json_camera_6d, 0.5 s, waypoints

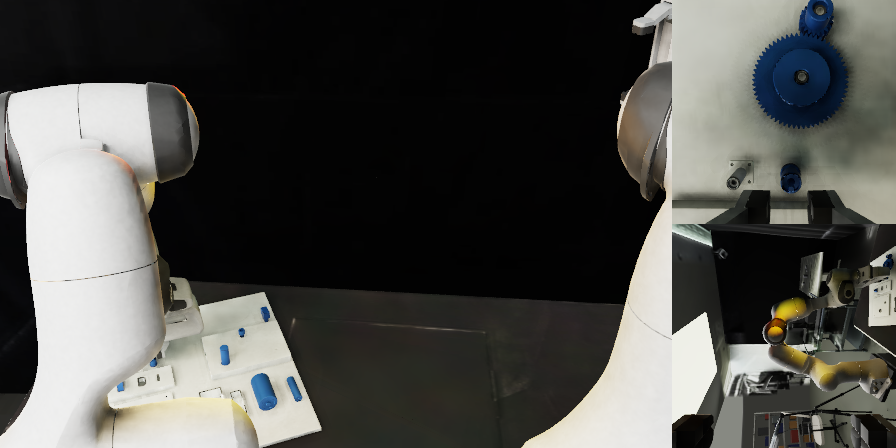R 370 -197 795, -92 29 -25, 10 82 57, 78. L -339 238 1181, -1 84 54, 94 -17 29, 21. Camera 880, 0 -84 -54
{"right": {"position": [0.370, -0.197, 0.795], "rotation": [-0.370, -0.501, 0.782, 0.098, 0.816, 0.570], "gripper": 0.078}, "left": {"position": [-0.339, 0.238, 1.181], "rotation": [-0.336, -0.515, 0.789, 0.942, -0.174, 0.288], "gripper": 0.021}}

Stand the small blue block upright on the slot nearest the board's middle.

{"right": {"position": [0.370, -0.198, 0.795], "rotation": [-0.371, -0.499, 0.784, 0.102, 0.817, 0.568], "gripper": 0.078}, "left": {"position": [-0.340, 0.246, 1.196], "rotation": [-0.336, -0.510, 0.792, 0.942, -0.183, 0.282], "gripper": 0.023}}
